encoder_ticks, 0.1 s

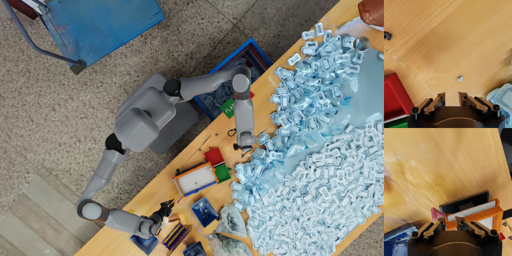R joints -103 -31 47 94 -100 19 48, 460 -265 110, 11 54 -83, -84 50 21, 17. L joints 118 38 -69 -99 79 -46 -5, 513 251 67, 23 -17 -96, 62 79 1, 23. Camera 153 167 2011, 3 -2 -100, 69 72 1
872,1695,2587,3123,905,2265,2599,17,3395,2478,1262,916,2943,1523,1986,23

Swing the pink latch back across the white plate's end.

883,1605,2600,3115,816,2255,2605,18,3371,2510,1344,963,3013,1575,1871,24
